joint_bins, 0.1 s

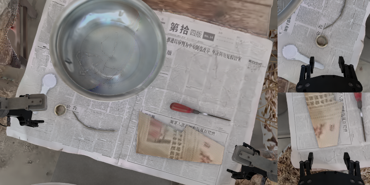R joints 32 79 -69 -86 24 -10 54, 302 -355 85, 3 52 -85, 100 -8 -1, 68. L joints -36 87 80 -118 -35 22 -26, 257 259 93, 16 -42 -89, -93 -37 0, 55. Camera 234 -70 1137, 16 5 -99, 31 -95 0

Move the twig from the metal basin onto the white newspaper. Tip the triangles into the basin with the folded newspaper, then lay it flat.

128 128 128 128 128 128 128 255 128 130 128 127 128 128 127 205
